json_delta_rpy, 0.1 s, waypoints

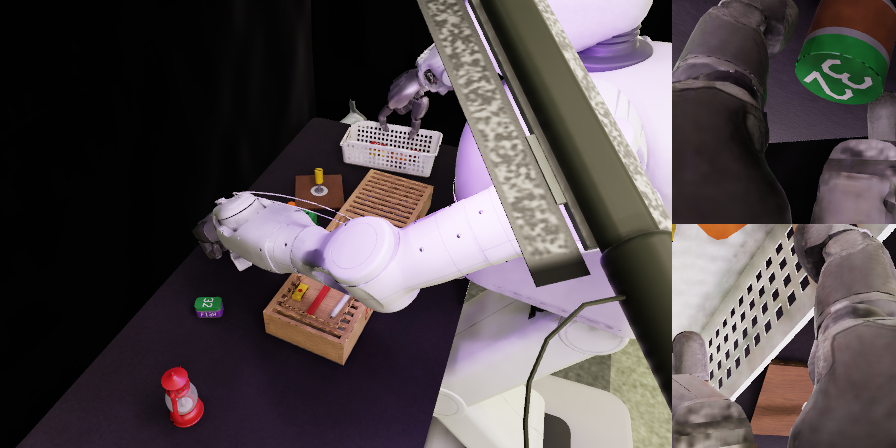R 395 -390 115, -1 -12 -99, -100 9 0, 58, tips -56 -60 202, -53 -130 202, -26 -77 96, -5 -81 91, 14 -87 80. L 618 105 29, 3 -28 -96, 99 11 0, 48, tips -47 67 199, -45 123 198, -22 72 103, -2 75 100, 16 82 88. Camera 82 756 804, 30 -69 -66, -91 -40 1

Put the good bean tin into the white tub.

{"right": {"position": {"x": -0.3, "y": -0.2, "z": -0.7}, "rotation": {"roll": 0.0, "pitch": -0.1, "yaw": 0.0}, "grip": 0.64, "thumb": {"thumb_x": 0.4, "thumb_y": -0.8, "thumb_z": 0.0}, "index": {"index_x": 0.3, "index_y": 0.8, "index_z": 0.0}}, "left": {"position": {"x": -0.5, "y": 0.7, "z": -1.0}, "rotation": {"roll": 0.1, "pitch": 0.2, "yaw": 0.2}, "grip": 0.53, "thumb": {"thumb_x": 0.2, "thumb_y": 0.5, "thumb_z": -0.1}, "index": {"index_x": 0.3, "index_y": -0.7, "index_z": -0.1}, "little": {"little_x": -0.1, "little_y": 0.1, "little_z": -0.1}}}
